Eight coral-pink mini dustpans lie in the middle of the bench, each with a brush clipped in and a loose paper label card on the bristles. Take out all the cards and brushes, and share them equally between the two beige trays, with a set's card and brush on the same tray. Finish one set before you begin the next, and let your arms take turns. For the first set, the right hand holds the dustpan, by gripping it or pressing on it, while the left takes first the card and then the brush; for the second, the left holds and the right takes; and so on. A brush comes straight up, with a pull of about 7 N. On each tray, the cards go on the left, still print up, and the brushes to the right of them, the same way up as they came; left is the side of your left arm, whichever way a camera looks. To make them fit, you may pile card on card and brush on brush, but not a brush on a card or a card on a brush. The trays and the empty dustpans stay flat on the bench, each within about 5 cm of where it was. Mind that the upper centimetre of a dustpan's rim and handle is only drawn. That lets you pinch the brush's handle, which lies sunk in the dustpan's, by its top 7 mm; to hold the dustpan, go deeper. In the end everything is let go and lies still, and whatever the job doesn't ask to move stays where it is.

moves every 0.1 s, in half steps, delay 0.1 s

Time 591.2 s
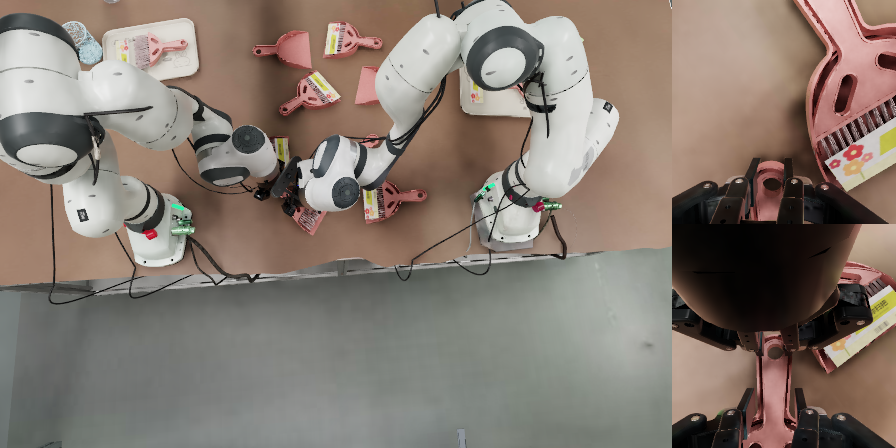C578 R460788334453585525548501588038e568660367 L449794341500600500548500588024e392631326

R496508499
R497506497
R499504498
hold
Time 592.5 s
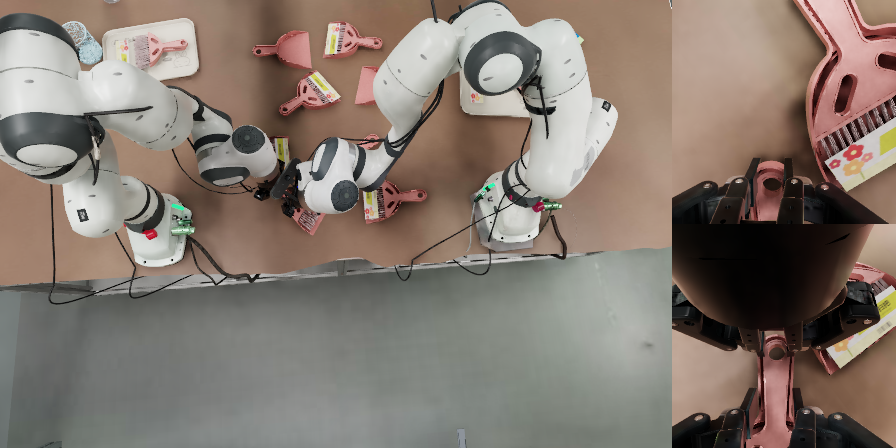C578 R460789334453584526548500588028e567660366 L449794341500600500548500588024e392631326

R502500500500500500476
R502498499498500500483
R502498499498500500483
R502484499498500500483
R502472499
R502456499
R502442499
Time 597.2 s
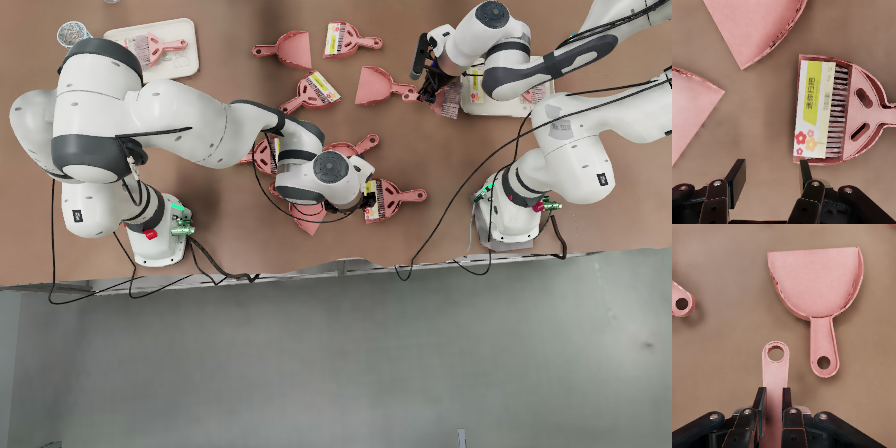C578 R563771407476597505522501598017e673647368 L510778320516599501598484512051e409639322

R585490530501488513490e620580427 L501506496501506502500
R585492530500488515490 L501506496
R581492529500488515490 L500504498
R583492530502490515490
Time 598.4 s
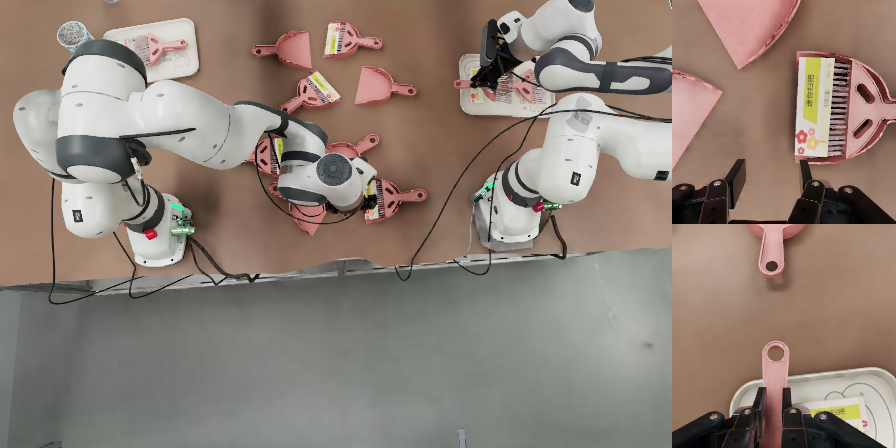C578 R605774419465594504513501599017e700670333 L510779319515599501598485509051e410640322

R588492529502490517490e523572427
R588492529502488517490e519572433
R586492528502488517490
R584494528503490519490
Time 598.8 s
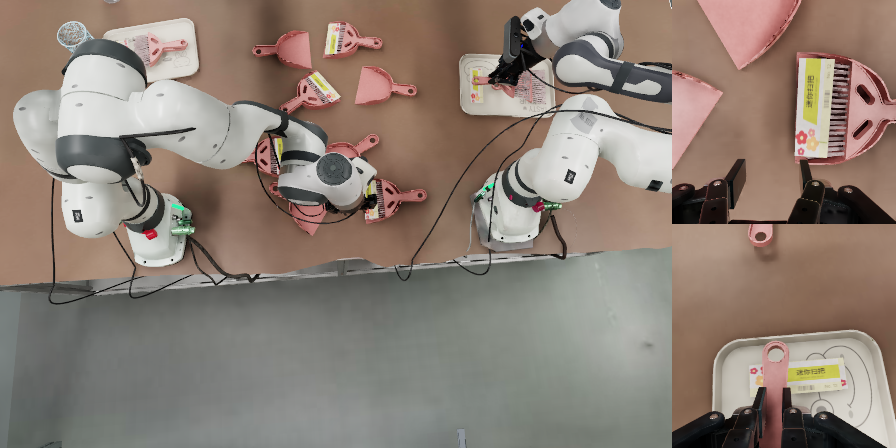C578 R619775423462593503510501599017e702677323 L510779320515599501598485510051e410640323

R584494528503490519490
R584494528503490519490
R580508527503490519490
R574522525504490517490
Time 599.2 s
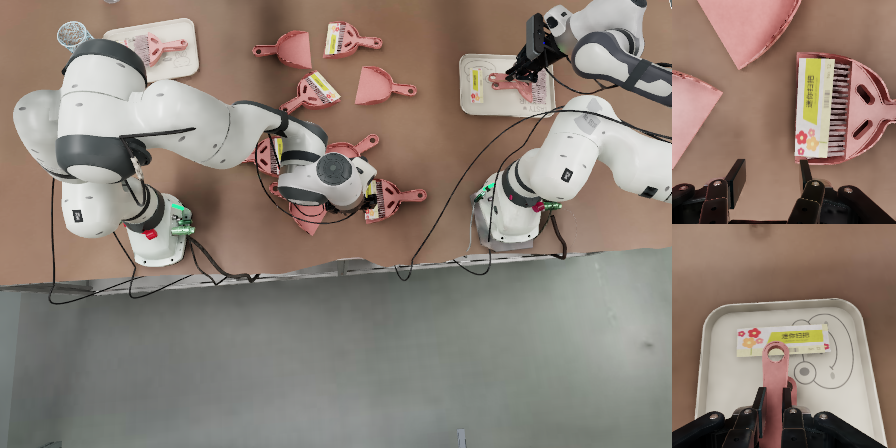C578 R633776427458591503508500600017e703683318 L510779319515599501598485509051e410640323

R547542518502490515490
R524554512501492513490
R506546510501492511490
R498534514502492507490
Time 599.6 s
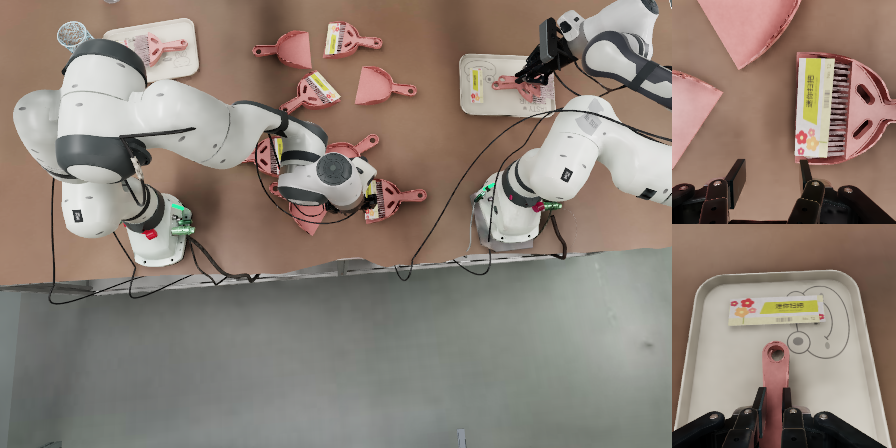C578 R639783427454589502507501600017e704686317 L510779319515599501598485509051e410640323

R496516517505494505490
R497504518507494504490
R499498518507496504531
R502496517507496504531
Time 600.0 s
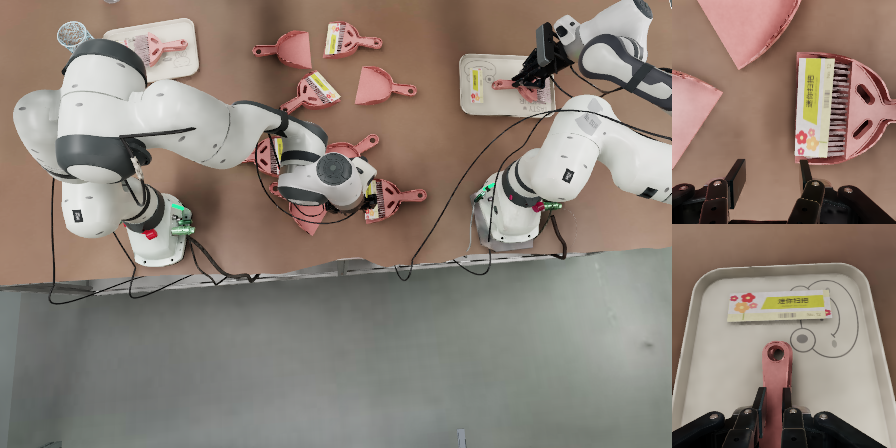C578 R639787427453588500506503600017e705689319 L510779319515599501598485509051e410640323

R502484517507496504530
R502472517507496504520
R500444515505498503510
R499424512505498503500
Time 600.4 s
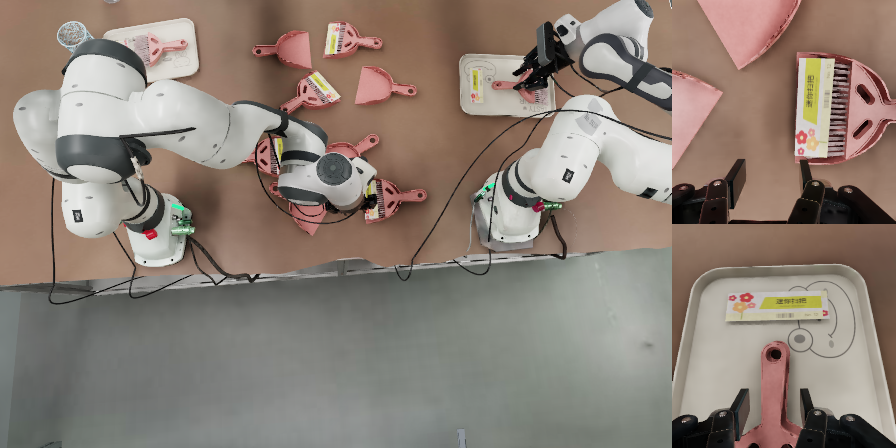C578 R639785429453588502505500600048e705689319 L510779319515599501598485509051e410640323

R501414504
R501434494
R499444487
R496450483
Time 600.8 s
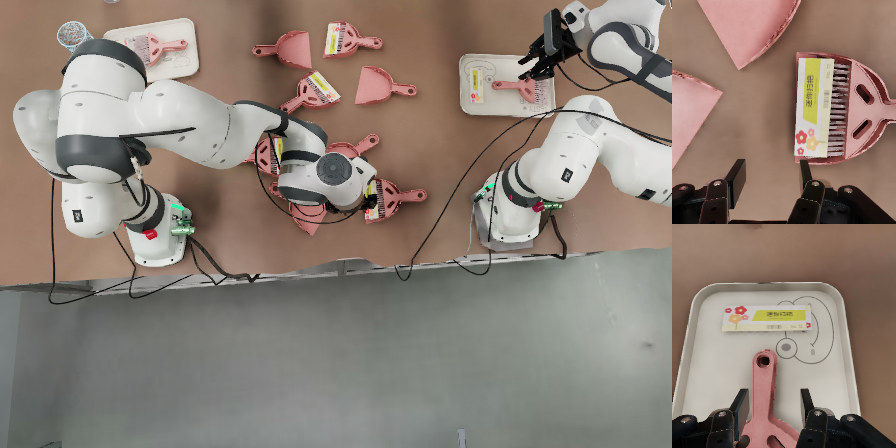C578 R640776431453588504505498600048e704687317 L511779319515599501598485509051e410640323

R496452484497498505500
R496452484
R496458484
R496462484
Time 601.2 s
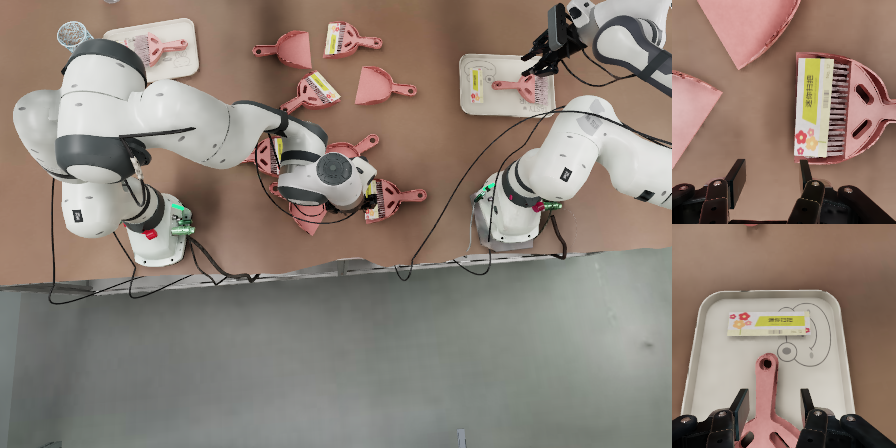C578 R640771431453588504505498600048e703686316 L511778319515599501598485509051e410640323

R495466486
R495466486
R495464486
R495468486
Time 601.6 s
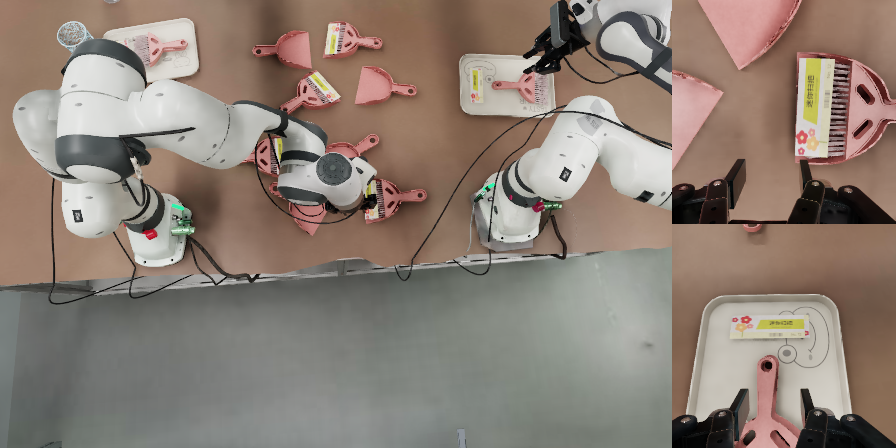C578 R639769431453588504505498600048e703685315 L510779319515599501598485509051e410640323

R495474486
R495478486
R496482484
R497484489
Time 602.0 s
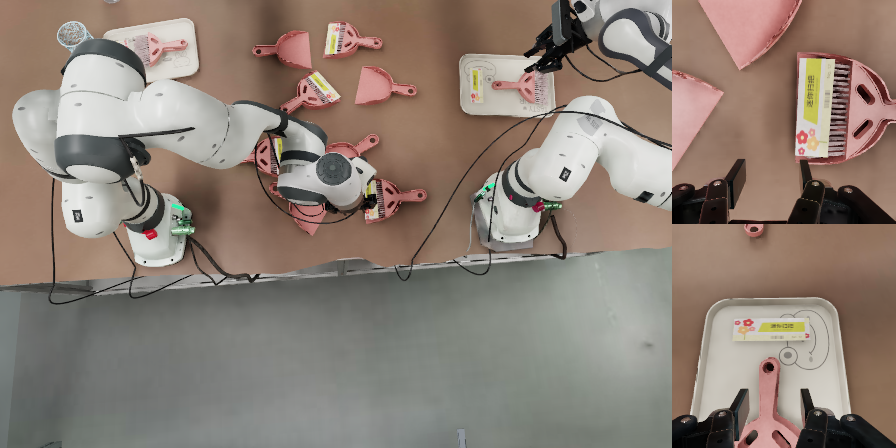C578 R639767430453588503505499600048e703685315 L510779319515599501598485509051e410640323

R500490492
R499496496
hold
hold
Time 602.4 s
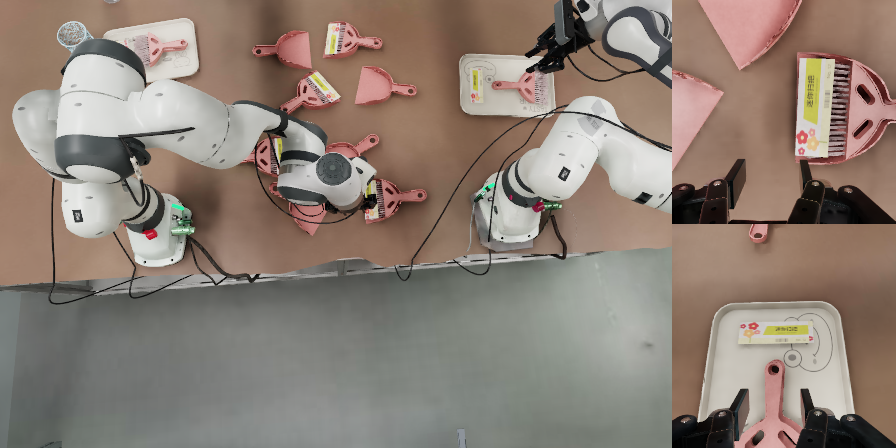C578 R639765429451587503505500600048e702685313 L510779319515599501598485509051e410640323

hold
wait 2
R496500501e502496509
R481500503497498497500e503490519
R460498504495498495500e503480536
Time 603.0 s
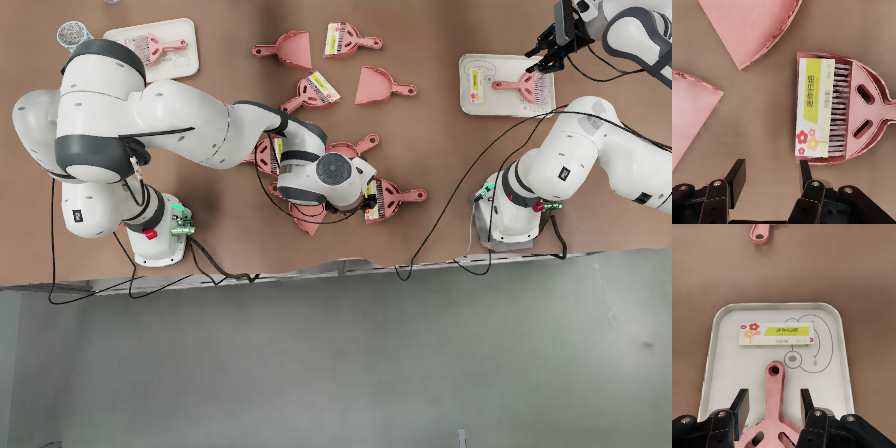C578 R639765429451587503504500600048e702685313 L510779319515599501598485509051e410640323

R433496505492498490500e505468559
R406494505489498487500e504454582
R382494501486498482500e500438605
R364498492486498476500e491422624
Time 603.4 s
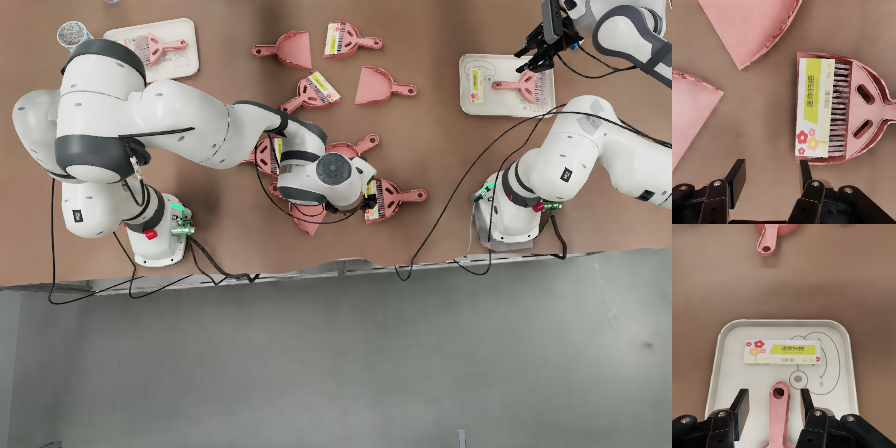C578 R628763428452588498501503600048e703684319 L510779319515599501598485509051e410640323

R348500482487498472500e477406637
R337504467489498468500e463394645
R331510449492500465500e443384649
R331516428495500464500e424380650
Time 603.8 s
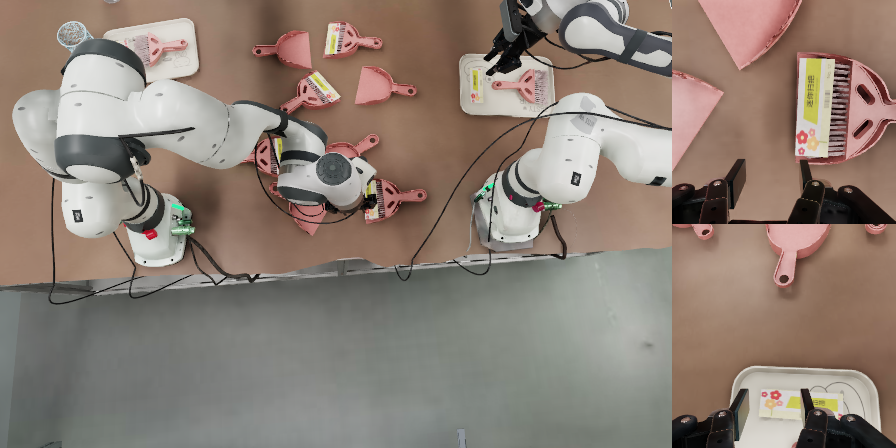C578 R604762423460591489497510599048e703678337 L510779319515599501598485509051e410640323

R334520408497498464500e407378646
R341526387499498463500e390378639
R354530370503498464500e372380628
R368536355507498465500e359384615
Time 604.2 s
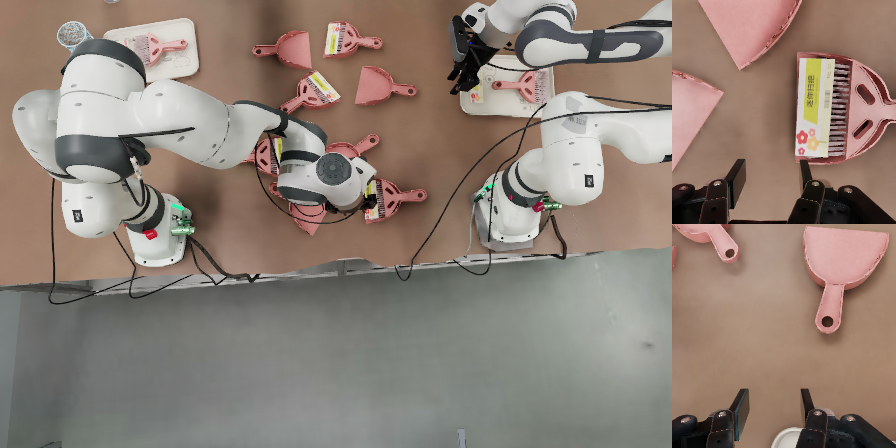C578 R578763406475595484495515599048e694666358 L510779319515599501598485509051e410640323

R387540343510498468500e348388595
R410544337514500470500e340394575
R432546336515500473500e337400555
R454546340519500476500e340408536
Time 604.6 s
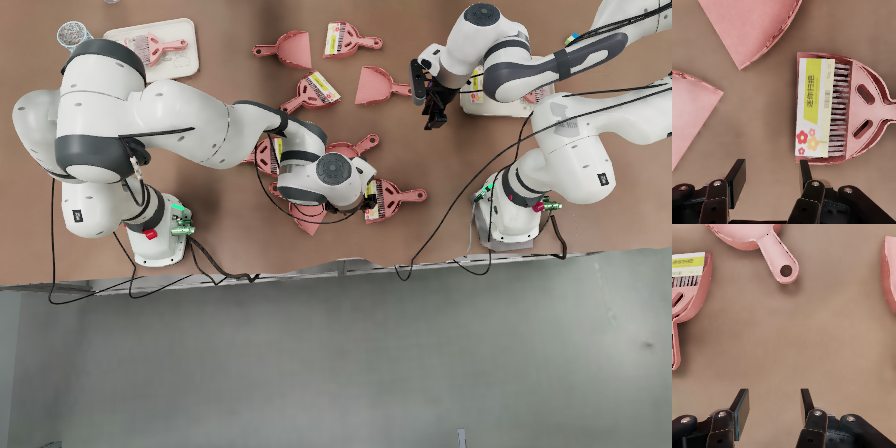C578 R561767379490598484493515599048e677654374 L510779319515599501598485509051e410640323

R473546347520498480500e345416518
R489546359519498482500e351424503
R502544372518500486500e362432490
R509540391518500488500e375440480
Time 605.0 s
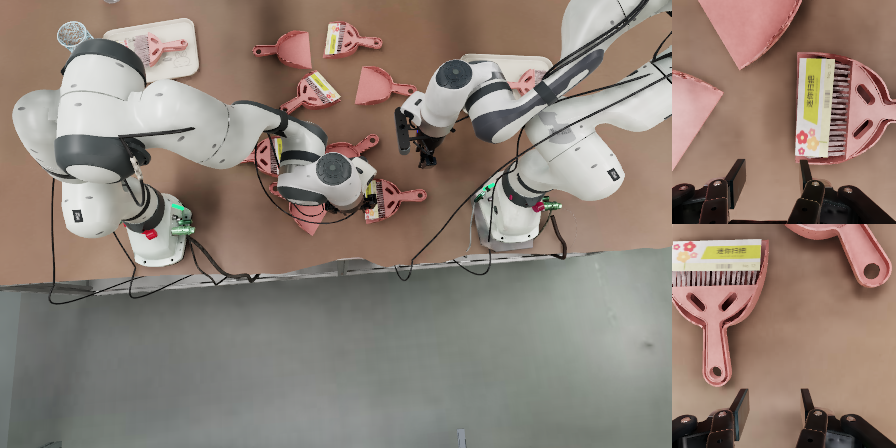C578 R558773351503600491490509599048e656645380 L510779319515599501598485509051e410640323

R513536408517500492500e391448474
R513530427516502496500e408458472
R510526447513502499500e426466473
R503518466510504501500e446474476
